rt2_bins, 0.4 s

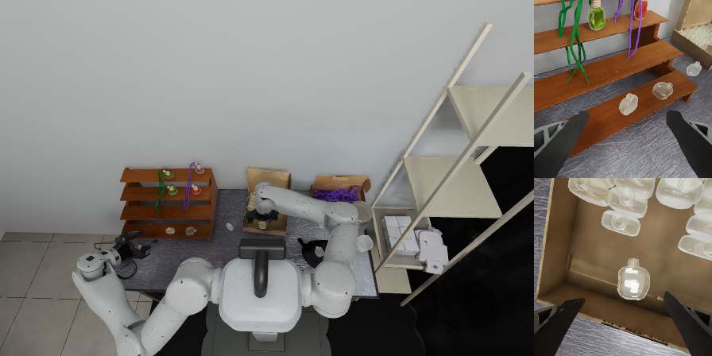R 382 35 57, -1 12 -99, 18 -98 -12, 82. L 252 506 174, 71 -39 -58, -47 -88 2, 82. Camera -170 -35 1308, 54 3 -84, 3 -100 -2

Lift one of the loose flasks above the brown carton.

0 129 124 128 111 128 124 0 128 128 128 128 128 128 0
